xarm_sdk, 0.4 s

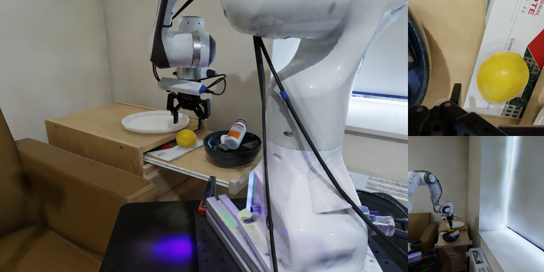R 585 153 89, 11 4 -99, 47 88 9, 84. Camera -412 173 412, 94 -7 -34, -7 -100 0
arm.set_servo_cartesian([584.7, 152.7, 88.7, 174.9, 4.3, 151.5])
arm.set_gripper_position(850)

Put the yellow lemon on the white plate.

arm.set_servo_cartesian([594.4, 156.8, 54.7, 174.0, 5.1, 153.3])
